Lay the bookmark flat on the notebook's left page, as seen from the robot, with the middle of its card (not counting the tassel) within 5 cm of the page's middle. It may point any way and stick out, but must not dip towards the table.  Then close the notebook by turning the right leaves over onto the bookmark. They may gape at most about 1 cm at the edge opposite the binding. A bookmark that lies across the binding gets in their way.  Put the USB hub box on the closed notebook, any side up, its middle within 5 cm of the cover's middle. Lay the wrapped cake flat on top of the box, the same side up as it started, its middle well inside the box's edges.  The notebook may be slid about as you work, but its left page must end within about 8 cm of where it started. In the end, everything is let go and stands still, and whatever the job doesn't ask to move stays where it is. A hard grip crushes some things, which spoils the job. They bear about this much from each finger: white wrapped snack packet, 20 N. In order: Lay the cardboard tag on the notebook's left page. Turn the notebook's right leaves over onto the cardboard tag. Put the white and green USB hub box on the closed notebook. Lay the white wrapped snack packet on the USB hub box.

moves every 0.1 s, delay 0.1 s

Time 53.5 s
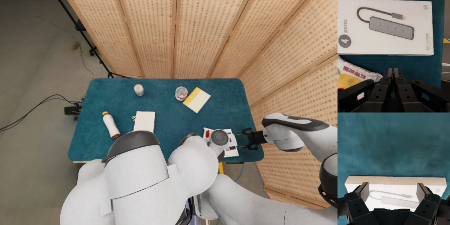C568 R620700277456590497509501400070e589553230 L579699270534594499509496400001e484564239

R505506498 L505510505
R502504499 L504506501
L503501499
L501497499
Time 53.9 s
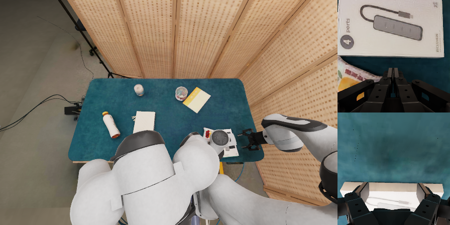C568 R622702277456590496510500400070e591554230 L581703272534594502510498400001e486567239

R500498500 L499495500
R500498500 L497495501
R499498500 L497496500
R499498500 L497496499
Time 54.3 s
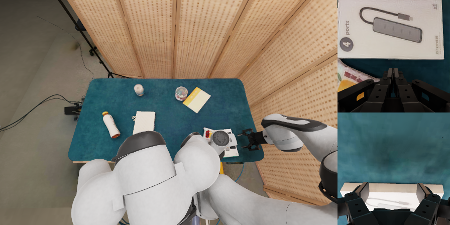C568 R622702277456590496510500400070e591554230 L581702272534594502510499400001e487567239

R499498500 L497496498
R499498500 L497496498
R499498500 L497497498
R499498500 L496498498
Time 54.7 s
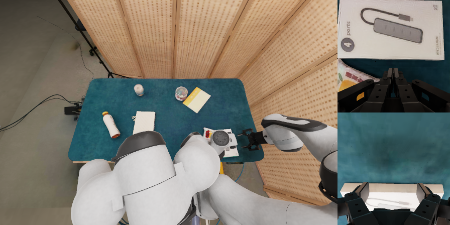C568 R622702277456590496509499400070e591554230 L581702272534594502510499400001e486567239

R499498500 L496499498
R499498500 L495500498
R499498500 L496500498
R499498500 L497500498
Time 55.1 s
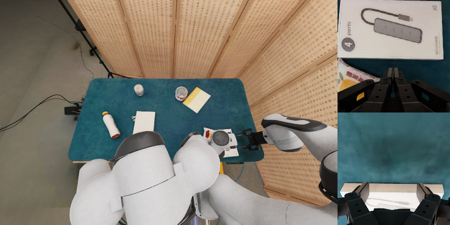C568 R622702277456590496509499400070e591554230 L581701272534594502510499400001e486567239

R499498500
R499498500
R498498500
R498499500
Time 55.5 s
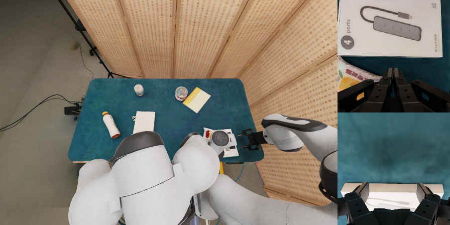C568 R622702277457590496509500400070e591554230 L580701272534594502510498400001e486566239

R498499499
R498500499
R498500499
R498505497500500501475 L503506499
R498509496500500501475 L505510498
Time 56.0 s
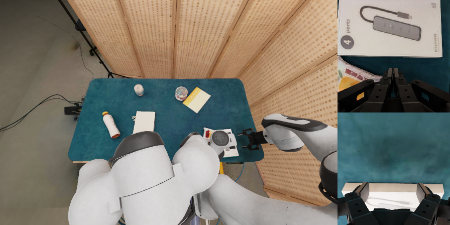C568 R622702277457590496509500400068e591554230 L580701272534594502510498400001e486566239

R498512496500500501476 L506512498
R498514496500500500492 L507515498
R499516497 L508518500
R500517498 L509518501
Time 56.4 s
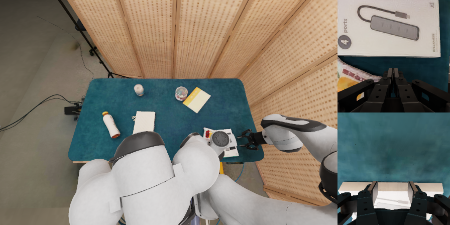C568 R621702276456590495509499400045e591554230 L580702270533594501509498400001e486567239

R500518499 L511518503
R500519500 L513518504
R500519501 L515516504
R500516502 L514514505
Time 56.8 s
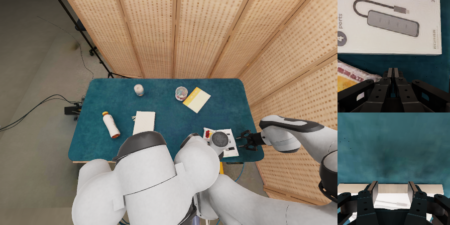C568 R620704275456590495509499400045e592554231 L580705270532595500509497400001e487568239

R500514502 L514512505
R501512502 L513511505
R501511502 L512510505
R502511502 L512510505
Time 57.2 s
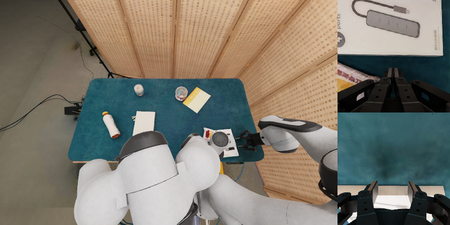C568 R620705275456590495509499400045e592555231 L580705270532595500509497400001e488569239

R502511502 L510509504
R501510502 L507508503
R501508502 L504504502
R501504502 L502501501
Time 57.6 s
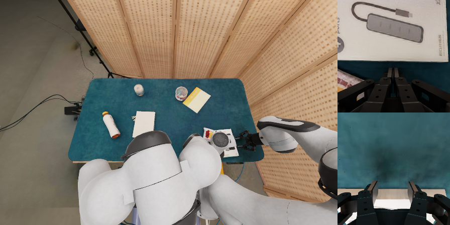C568 R620708275457590495508498400045e593556232 L583708271534594502510498400001e490571240

R502501502 L500497501
R500500500500500500500 L500500500
R500500500
hold
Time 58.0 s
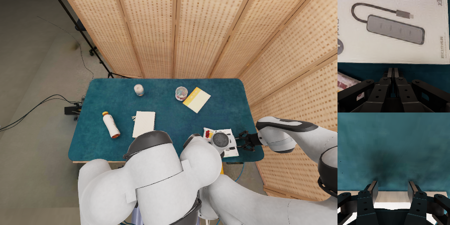C568 R620709275457590495509499400045e594557232 L584709271534594502510498400001e491572240

L498499500
L498499500
R498501500 L499498499
R495501501501501501500 L503497499
R491501500 L507497500
R487501499 L510497500
R482501498 L513498500
R477500496 L514499499
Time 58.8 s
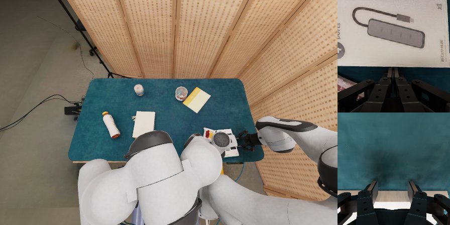C568 R619709276457590495509499400045e594556232 L586708272535594502510499401001e491573240

R473500495 L515500499
R468500494 L517499499
R467500493 L518499499
R465500493 L518499499
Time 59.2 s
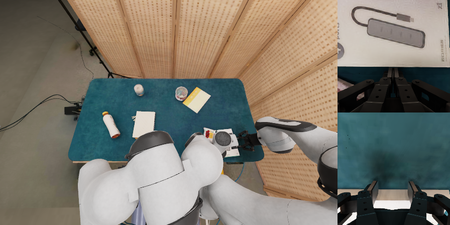C568 R619709276459591496509500400045e593556232 L586708272533594501510497401001e491573240

R465500493500500504500 L518499499
R465500493499500504500 L517499499
R465497493499500504500 L517493499
R465493493499500505500 L517488499
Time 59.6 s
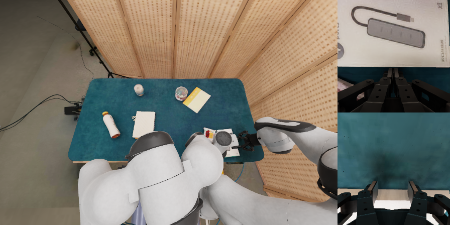C568 R619709276460592497509501400045e592556232 L586708272533594501510497401001e492573240

R464486493499501505500 L516476499
R464480493498501505500 L515465499
R464465493498501505500 L515450499
R464452492498501505500 L515437497
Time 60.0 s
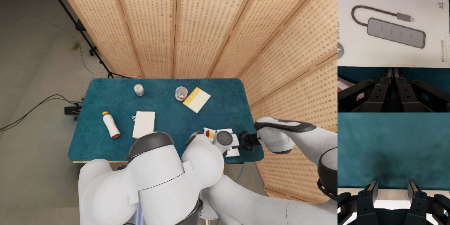C568 R619707276460592497509501400045e590554231 L586707272531595501510498401001e491572239

R464457491498501505500 L515442497501501497499
R462468490497501506500 L513453495501501497499
R460482488497502506500 L511466494501501497499
R459492487496502507500 L510476493
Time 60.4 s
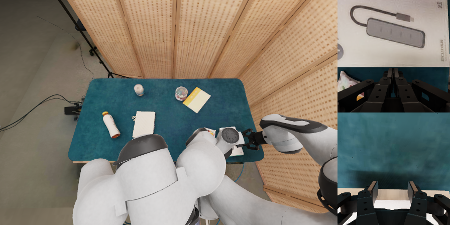C568 R620697277462593499510503401045e585550228 L587697273532595500509497400001e488568237

R460496488496502507500 L510480494
R461496489496502507500 L511480495501500497499
R462496490496502507500 L512479495502500497499
R462496490496502507500 L513479496502500497499
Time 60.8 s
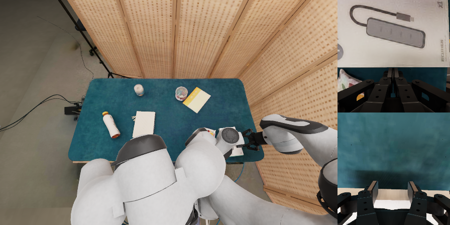C568 R620698276462592498510503401045e584550227 L586697272531595500509497400001e487567237

R463496490496502507500 L513478496502500497499
R463495490496502507500 L513478496501500497499
R463495490496502507500 L513478496501500497499
R463495490496502507500 L513478496501500497499
R458494492496502507500 L508478497501500496499
R453493493496502507500 L503477498501500496499
R441491496496502507500 L490475501501500496499
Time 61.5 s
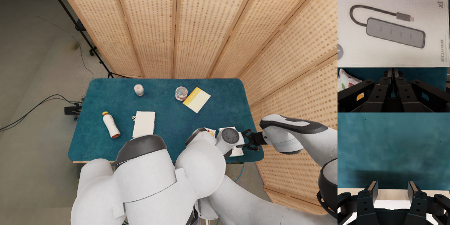C568 R619698276461592498510503401045e583550227 L586698272531595500509497400001e486566237

R431489499496502506500 L480473504502500496499
R422488501496502506500 L470471506502501495499
R418487501496502505500 L465470506501501495499
R424489498496502504500 L470470503501501494499
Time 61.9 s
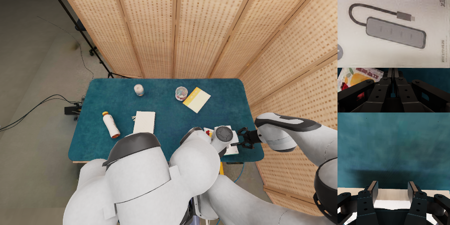C568 R608697280459591498510503401045e580548227 L575698276529596501510498400001e482563238

R425491496496502504500 L470471501501501494499
R425492496496502503500 L470472501501500494499
R429494495496502503500 L472473500501500494499
R427494496496502503500 L470474501501501494499
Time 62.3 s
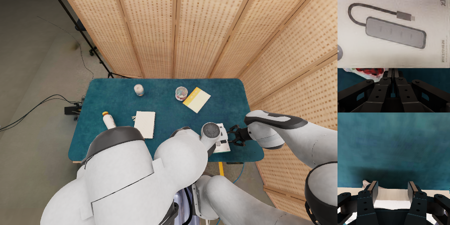C568 R595696283459591498511503401045e574546227 L562697279529596501510498401001e475558240

R426495496496502503500 L469475501501501494499
R430495496496502503500 L472475501501501494499
R429495496496502503500 L470475501501501494499
R429495496496502503500 L470475501501501495499
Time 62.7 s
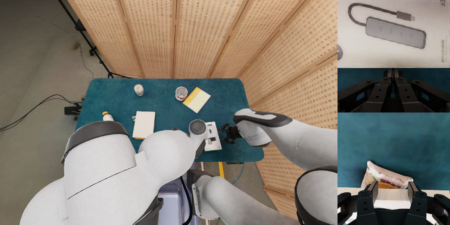C568 R581696286458591499511503401045e568545227 L548697282530595500510497401001e468555242

R432495496496502503500 L472475500501501495499
R432495496496502502500 L472476500502501495499
R431495497496502502500 L470476501502501495499
R434495496496502502500 L473477500502501495499
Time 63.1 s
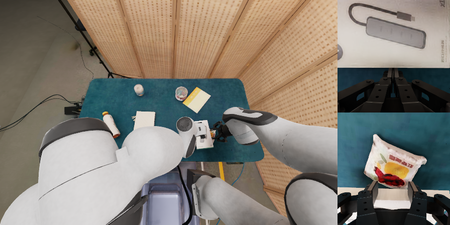C568 R568695289458591499510504401045e564545227 L535696285530595501510497401001e462552243

R433495496495502502500 L472478500501501496499
R433495497495502502500 L472478500501501496499
R436495496496502502500 L475478500501501496499
R435495496496502502500 L474479499500502495499
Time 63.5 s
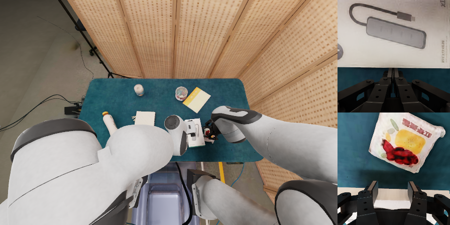C568 R554695293458591499510503401045e560545228 L521696289530595502511499401001e457549242

R434495496496502502500 L472479499500502495499
R437495496496501502500 L476480498499502495499
R435495497496501502500 L474480499499501495499
R434496498496501502500 L473480500499501494499
